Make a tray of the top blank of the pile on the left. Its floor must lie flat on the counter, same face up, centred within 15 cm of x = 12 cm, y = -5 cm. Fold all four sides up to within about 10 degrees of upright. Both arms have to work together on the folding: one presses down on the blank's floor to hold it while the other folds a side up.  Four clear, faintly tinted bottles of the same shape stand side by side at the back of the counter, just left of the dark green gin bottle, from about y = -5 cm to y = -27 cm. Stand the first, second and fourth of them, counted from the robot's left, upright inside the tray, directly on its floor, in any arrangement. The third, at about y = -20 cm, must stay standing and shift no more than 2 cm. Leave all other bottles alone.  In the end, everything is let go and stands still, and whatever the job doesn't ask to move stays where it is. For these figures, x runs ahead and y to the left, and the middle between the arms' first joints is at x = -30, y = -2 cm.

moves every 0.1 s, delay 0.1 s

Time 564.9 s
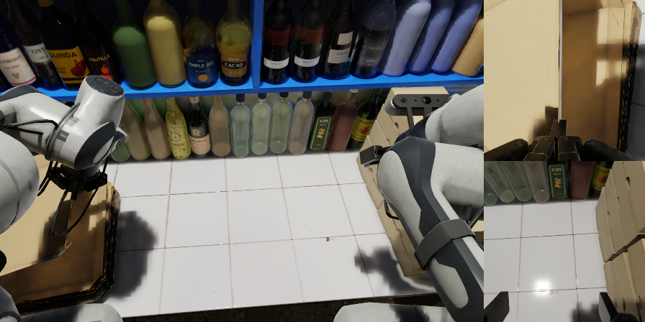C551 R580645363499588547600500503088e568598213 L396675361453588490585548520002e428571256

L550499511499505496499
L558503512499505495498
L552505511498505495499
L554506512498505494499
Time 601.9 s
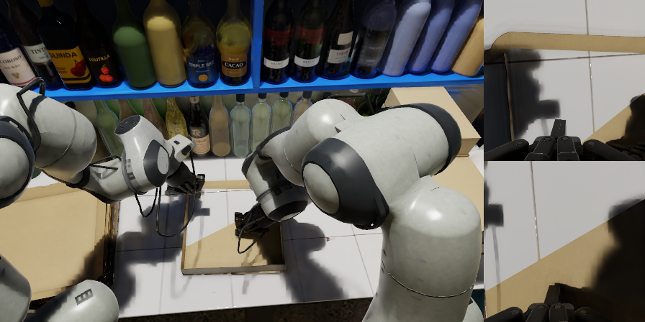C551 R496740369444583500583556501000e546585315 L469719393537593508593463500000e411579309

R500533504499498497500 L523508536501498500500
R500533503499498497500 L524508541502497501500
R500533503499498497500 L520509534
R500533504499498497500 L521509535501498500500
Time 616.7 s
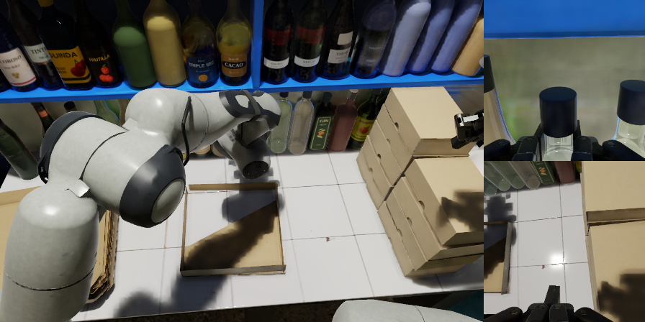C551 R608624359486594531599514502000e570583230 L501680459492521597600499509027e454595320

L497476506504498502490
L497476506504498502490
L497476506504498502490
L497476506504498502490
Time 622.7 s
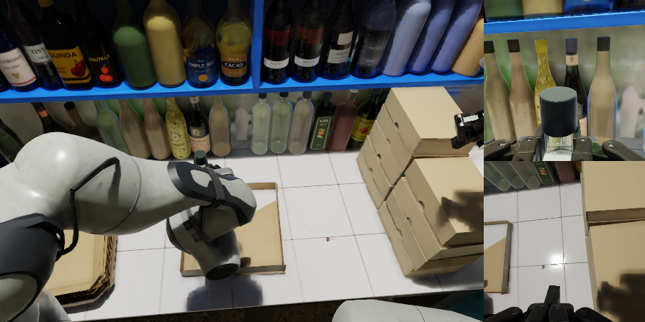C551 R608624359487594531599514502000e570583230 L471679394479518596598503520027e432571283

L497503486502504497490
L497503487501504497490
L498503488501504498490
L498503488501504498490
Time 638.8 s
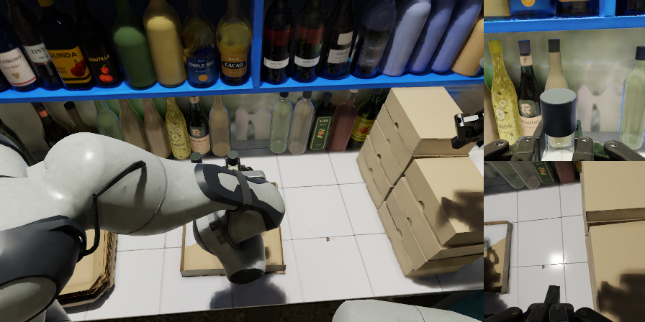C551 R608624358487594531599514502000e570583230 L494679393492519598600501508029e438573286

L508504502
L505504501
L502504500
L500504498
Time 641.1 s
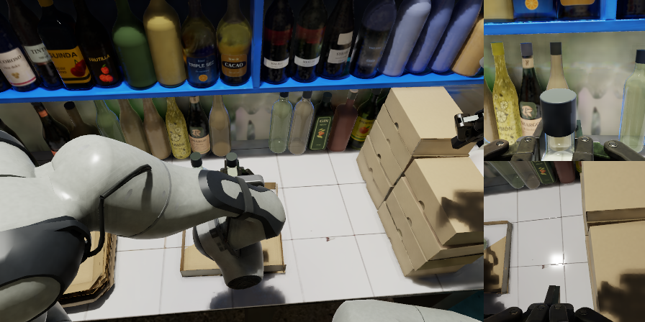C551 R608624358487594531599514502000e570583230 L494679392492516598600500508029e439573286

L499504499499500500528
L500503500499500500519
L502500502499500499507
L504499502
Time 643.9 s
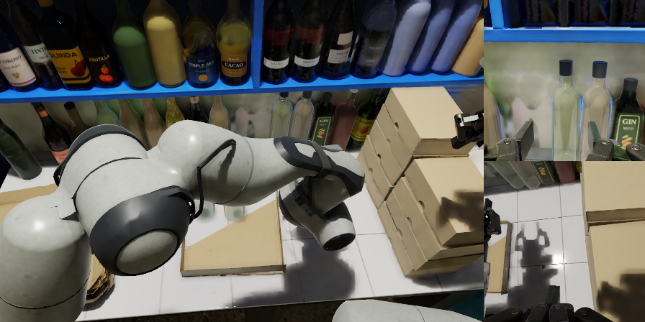C551 R608624358487594531599514502000e570583230 L543674412491518598599497510057e463591306

L545518569500500504500
L536519572500500503500
L524519563500500503500
L515519554500500503500
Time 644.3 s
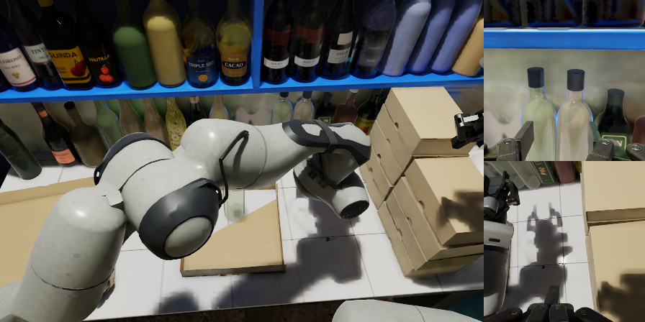C551 R608624358487594531599514502000e570583230 L554674434490518598599497510057e469604316

L511518533500500503500
L510516517501500503500
L510515505501501504500
L510514499501501504500
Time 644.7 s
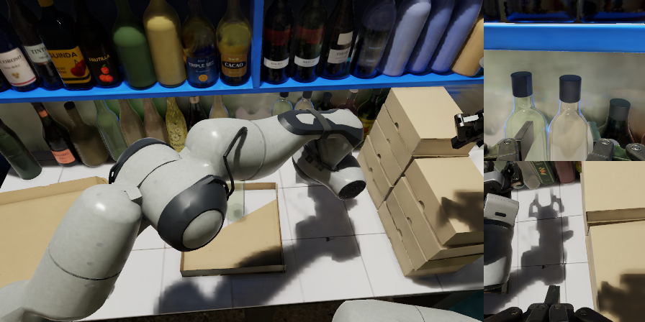C551 R608624358487594531599514502000e570583230 L554675443490518598599497511057e471611321

L509514498500501504500
L508514497500501504500
L507513498500500503500
L505510499
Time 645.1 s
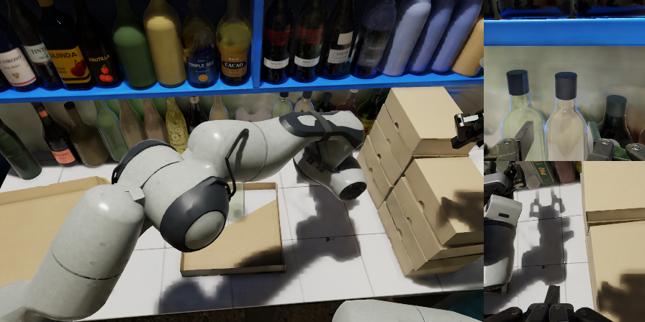C551 R608624358487594531599514502000e570583230 L556678442490518598600499510057e472612321

L502504500
hold
L498496500
L498496500
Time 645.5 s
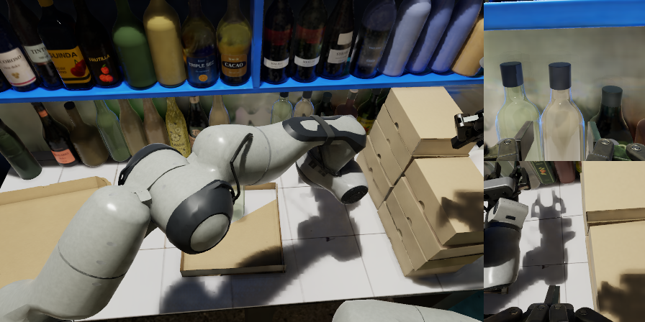C551 R608624358487594531599514502000e570583230 L557680443490518598599500510057e473615321

L498497499
L498499499
L498500498
L498500499
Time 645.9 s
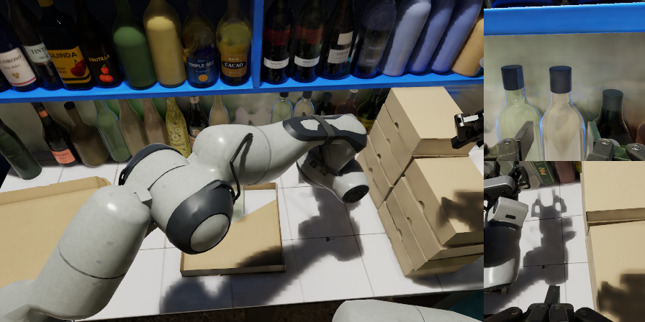C551 R608624358487594531599514502000e570583230 L557679443489517598599500511057e473615322

L498500499
L498500499
L498500499
L498500499
L498500499
L498500499
L498500499
L498500499
L498500499
L496499511
L495499523
L494498534
L497498542
L501501544
L505504544
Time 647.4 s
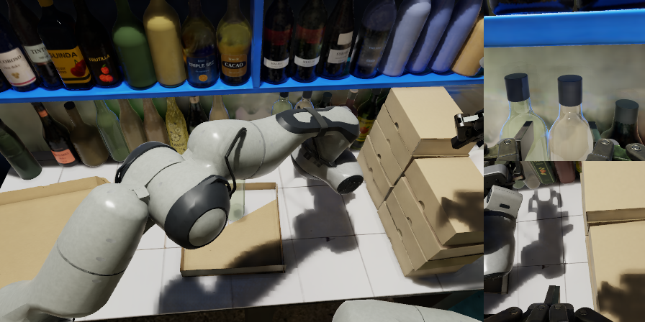C551 R608624359487594531599514502000e570583230 L553677450488518598599501512057e472616324

L509508533
L510508529
L511508526
L511506523
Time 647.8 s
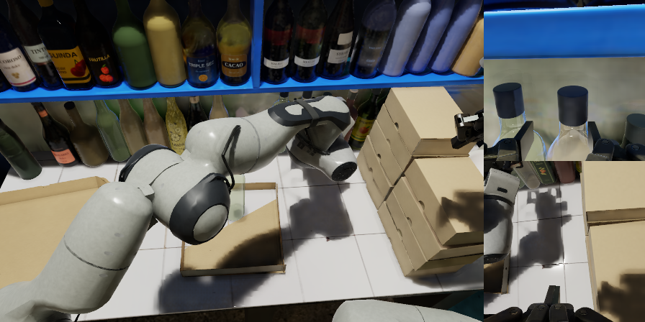C551 R608624359487594531599514502000e570583230 L552677458488518598599501512057e471621327

L510505518501502499492
L509505514500502499492
L508505510500502499493
L508505508
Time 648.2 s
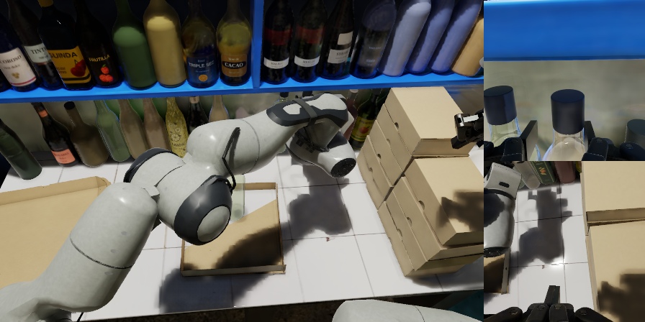C551 R608624359487594531599514502000e570583230 L552677461488518598599501512049e472624329

L507505508
L507505507
L506503507
L505500506
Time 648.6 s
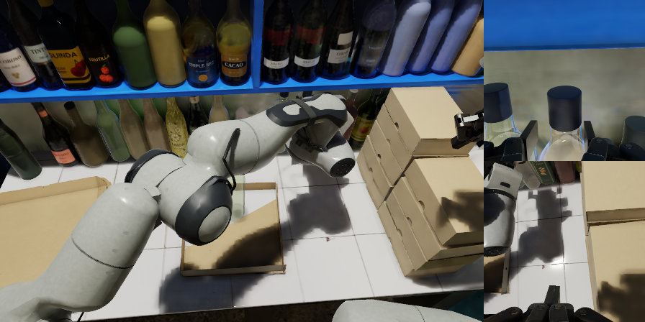C551 R608624359487594531599514502000e570583230 L553679462490518598599501510049e472626329

L504496504
L503494502
L502495499501500500460
L501497498501500500460
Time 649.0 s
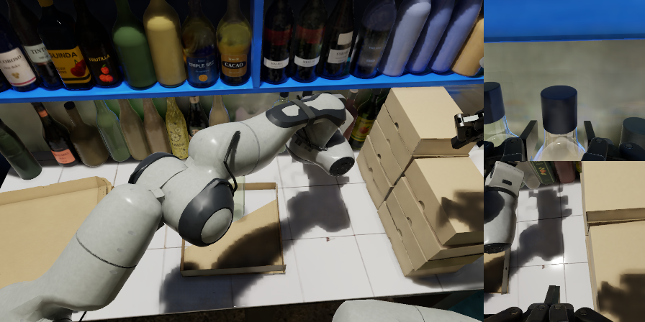C551 R608624359487594531599514502000e570583230 L554678464490518598600500510047e472628330

L500499497500499500460
L499500498500499500468
L498500498500499500469
L498500498500499500469
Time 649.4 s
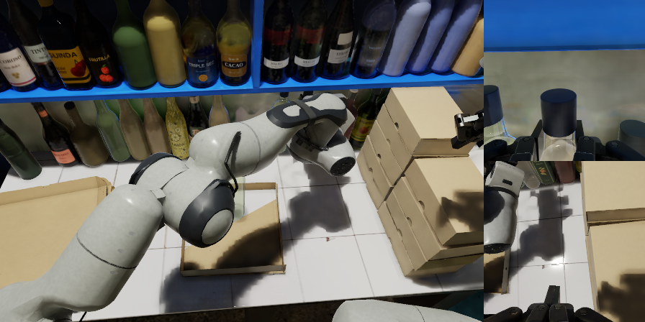C551 R608624359487594531599514502000e570583230 L554678464490517598600500510031e473628329

L498500498500499500469
L498500498
L498500498
L499500498
L499500499
L499495499
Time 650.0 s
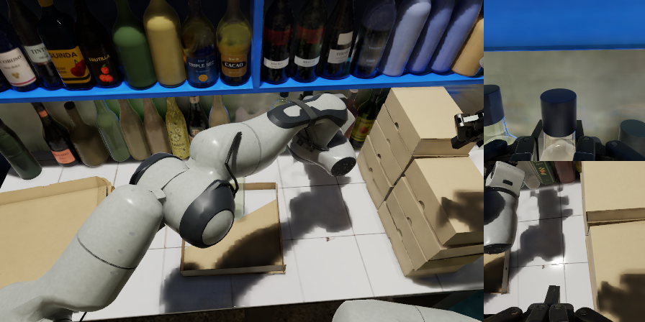C551 R608624359487594531599514502000e570583230 L554678463490517598599500511031e473628329

L499489499
L499484499
L499479499
L500478500
L500478500
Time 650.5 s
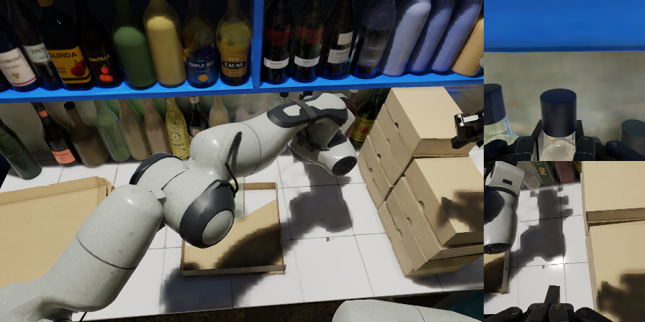C551 R608624359487594531599514502000e570583230 L554678463489518598599500511031e473628329

L500478500
L500478501
L500478501
L500478501
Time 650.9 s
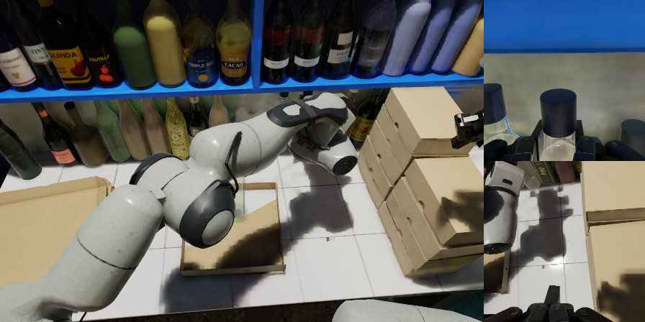C551 R608624359487594531599514502000e570583230 L554678463489519598599500511031e473628329

L500479501
L500479501
L500483501
L499489500
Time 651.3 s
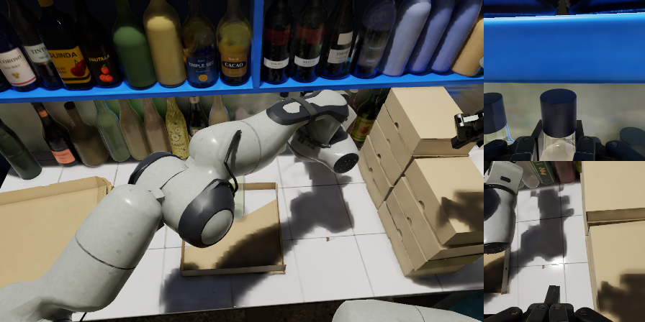C551 R608624359487594531599514502000e570583230 L554674463489518598599500511031e473626329

L499496500
L499502500
L499504501
L499503502
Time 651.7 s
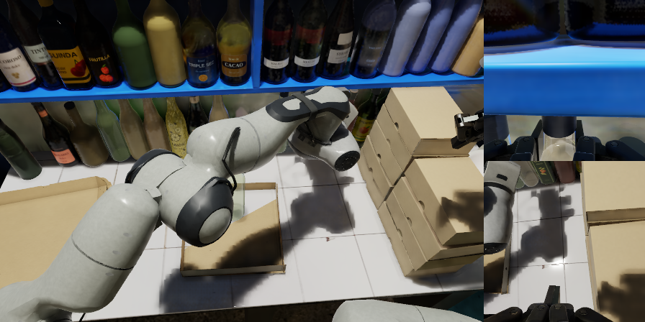C551 R608624359487594531599514502000e570583230 L554673462489518598599501511031e472625328

L499501503
L500499503
L500499503
L500498502
L501498502
L501499502
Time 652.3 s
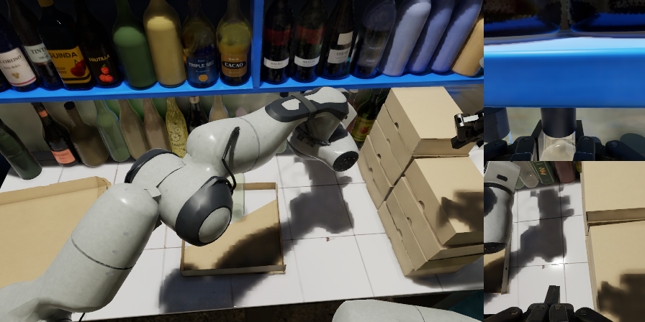C551 R608624359487594531599514502000e570583230 L554673463489518598599501511031e472625328

hold
hold
hold
L501500492
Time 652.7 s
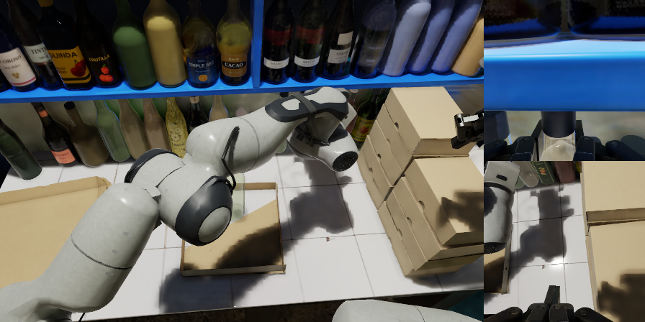C551 R608624359486594531599514502000e570583230 L554673463490518598599501510031e472624328

L501500483
L500500468
L499499454
L497496455
L496493449
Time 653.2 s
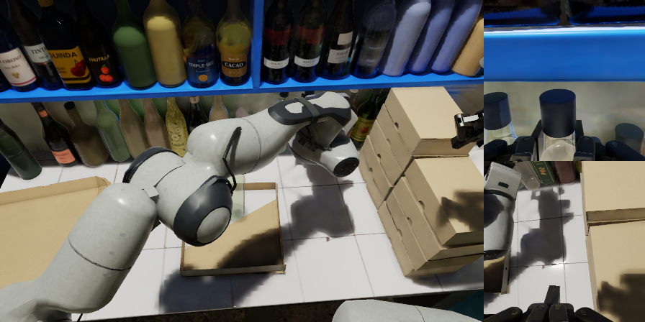C551 R608624359486594531599514502000e570583230 L555675458490518598600500510031e472621327

L492491447
L490492451
L482488450
L475485450
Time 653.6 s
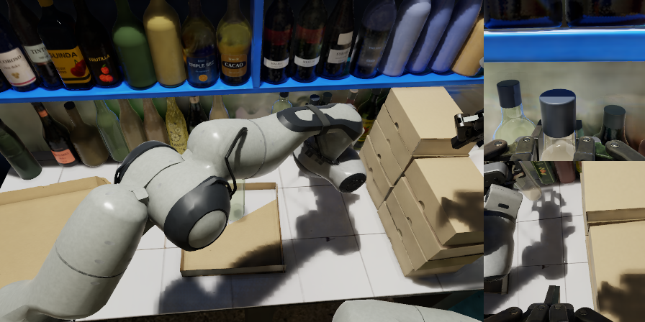C551 R608624359486594531599514502000e570583230 L556674446491518598600500509031e472613322

L476486462
L467480468
L461475473
L455471475
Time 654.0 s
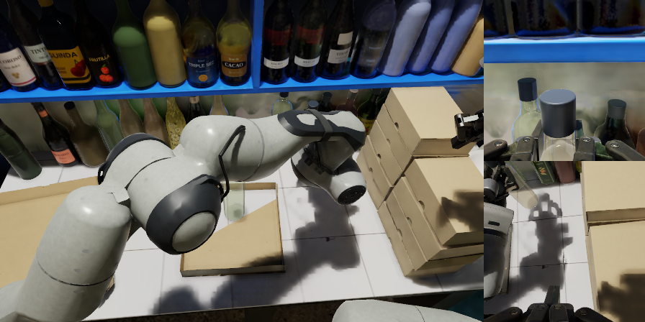C551 R608624359486594531599514502000e570583230 L553671437491518598600500509031e468604317

L450469476
L447468475
L447469473
L451475466
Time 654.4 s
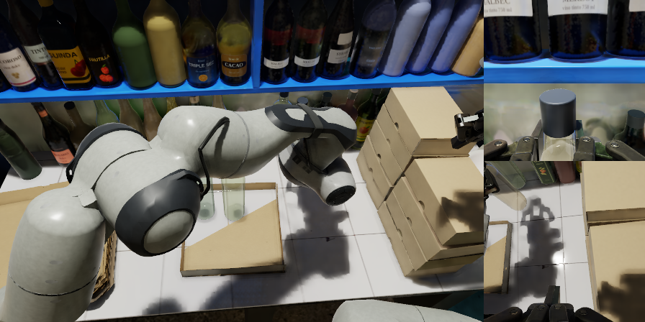C551 R608624359486594531599514502000e570583230 L542664432490517598599500510031e462594311

L455480459499501500490
L466486463
L470491459
L472492455500502500490
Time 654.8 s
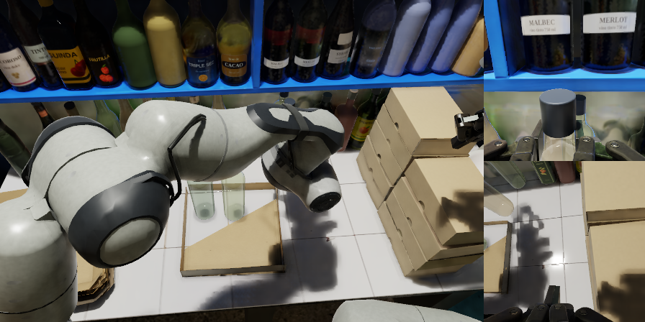C551 R608624359486594531599514502000e570583230 L533659424490517598600501510031e454585304

L476494457
L475493452
L474490450501501500490
L475488454
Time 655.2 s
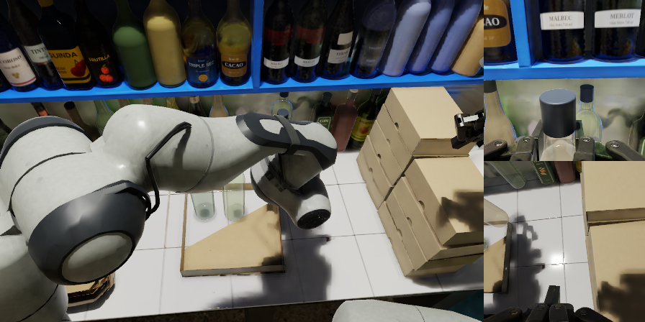C551 R608624359486594531599514502000e570583230 L528661414493519598600501507031e449580298

L472488452502500500490
L470490450502500499490
L473491458
L475500465
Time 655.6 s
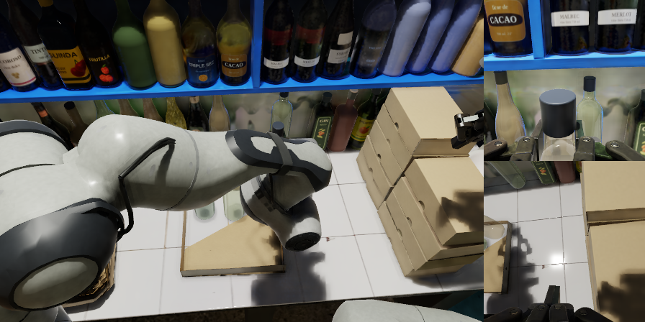C551 R608624359486594531599514502000e570583230 L523662401497519598600500503031e445576291

L478507471
L482517480502497500490
L486523487502497500490
L491516492502498500490
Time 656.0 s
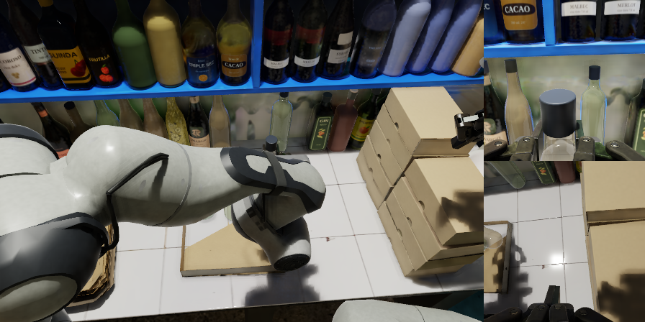C551 R608624359486594531599514502000e570583230 L519668394497520598600500503031e443575289

L495515497503498500490
L498514499503498500490
L499508499503498500490
L499508499503498500490
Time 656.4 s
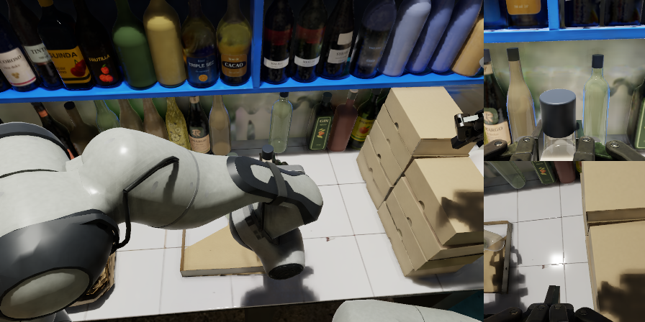C551 R608624359486594531599514502000e570583230 L518674394497520598600500503031e445576290

L500506499503498500490
L500502499503498500490
L500502499503497500490
L500502499503497500490
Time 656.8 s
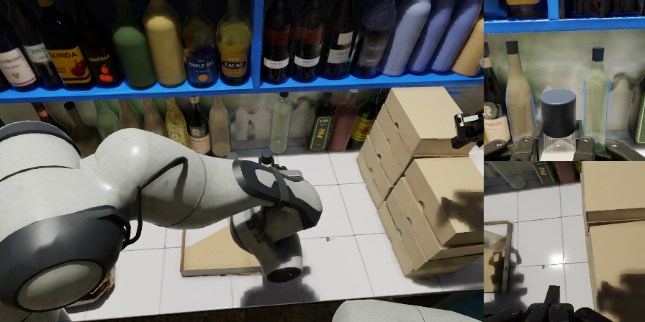C551 R608624359486594531599514502000e570583230 L518678393497520598600500503031e447577292

L500504499502497500490
L500505500502497500490
L498505499
L496505498
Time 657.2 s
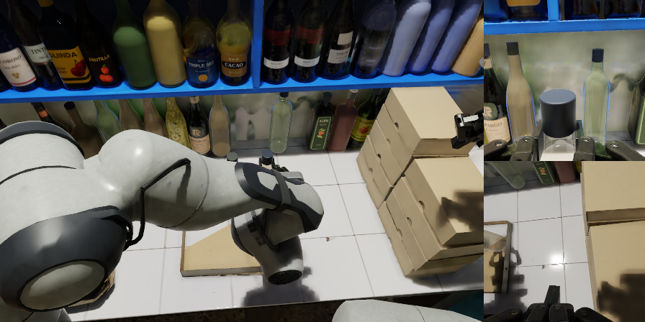C551 R608624359486594531599514502000e570583230 L518678393497518598600500503031e448577292

L494505498
L492505497
L492505497
L492505497
L493505497
L493505497
L493505497
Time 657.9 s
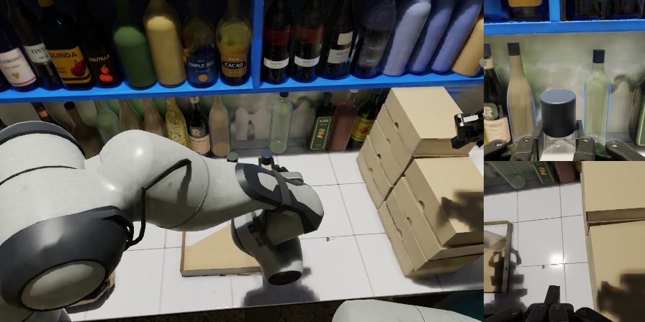C551 R608624359486594531599514502000e570583230 L517678393496518598600500504031e448577292

L494505497
L495505498
L495505499
L495505499
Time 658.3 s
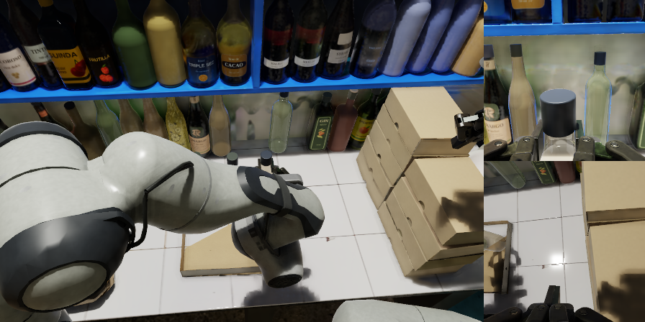C551 R608624359486594531599514502000e570583230 L517678392496516599600499504031e448577292

L495505499
L495505499
L495505499
L496505499
L497505499
L497505499
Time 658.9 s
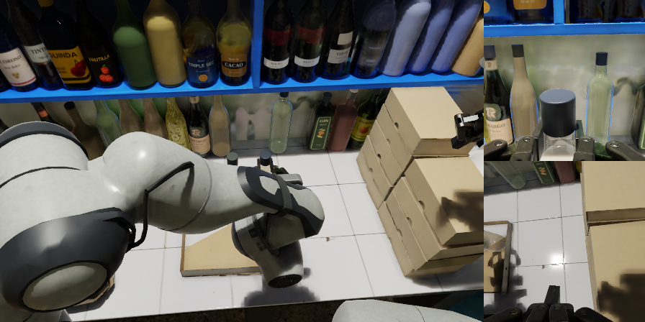C551 R608624359486594531599514502000e570583230 L516678392495516599600499505031e448577292

L498505499
L498505499
L498505499498500501525
L498505499498500501525
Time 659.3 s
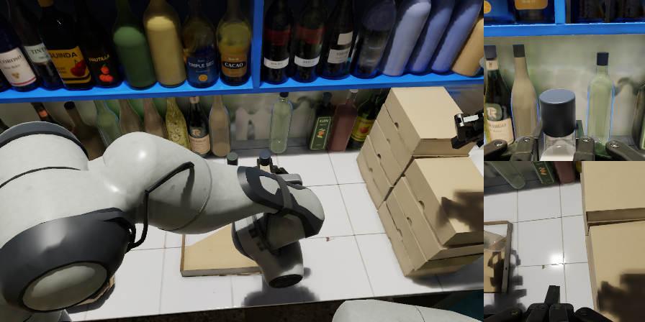C551 R608624359486594531599514502000e570583230 L516678392495516599600499505031e448577292

L499505499498500501525
L501504499499501501517
L504503498499502500505
L506502498
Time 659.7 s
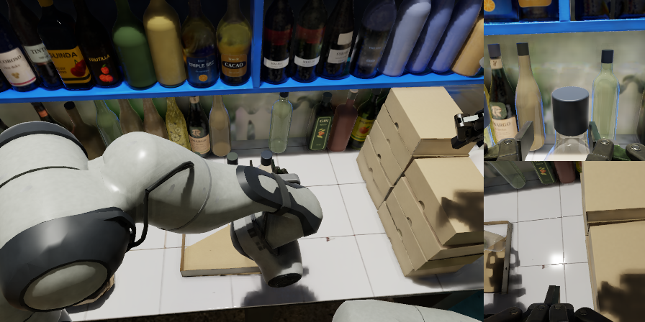C551 R608624359486594531599514502000e570583230 L514679393493517598600501507056e448577293

L506501498
L505501499
L505501499
L504500500
L504500500
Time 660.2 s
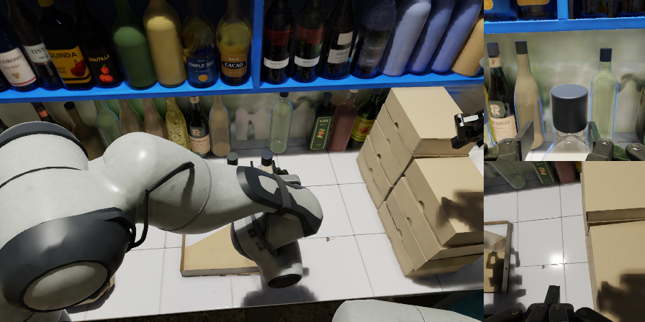C551 R608624359486594531599514502000e570583230 L515679392494518598600500506056e448577292

L503499501
L502487498
L502475496
L501456492
